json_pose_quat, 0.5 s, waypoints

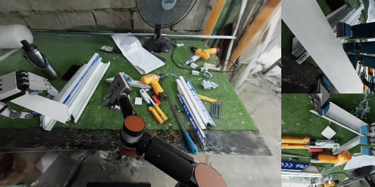R 623 -106 70, 11 -56 -82, -99 0 -14, 109, tips -102 -45 146, -143 -173 141, -113 -188 139, -89 -212 136. L 523 259 169, 8 -7 -99, 92 -39 10, 37, tips -103 50 143, -111 134 142, -74 133 134, -27 109 93. Camera 290 -193 582, 59 3 -81, 2 -100 -2
{"right": {"position": [0.623, -0.106, 0.070], "rotation": [0.160, 0.661, -0.689, 0.252], "gripper": 0.109, "thumb": [-0.102, -0.045, 0.146], "index": [-0.143, -0.173, 0.141], "middle": [-0.113, -0.188, 0.139], "ring": [-0.089, -0.212, 0.136]}, "left": {"position": [0.523, 0.259, 0.169], "rotation": [0.052, 0.833, 0.551, 0.012], "gripper": 0.037, "thumb": [-0.103, 0.050, 0.143], "index": [-0.111, 0.134, 0.142], "middle": [-0.074, 0.133, 0.134], "ring": [-0.027, 0.109, 0.093]}}

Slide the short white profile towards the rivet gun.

{"right": {"position": [0.623, -0.106, 0.058], "rotation": [0.163, 0.659, -0.688, 0.255], "gripper": 0.110, "thumb": [-0.103, -0.045, 0.146]}, "left": {"gripper": 0.030, "thumb": [-0.104, 0.050, 0.143], "middle": [-0.074, 0.133, 0.135]}}
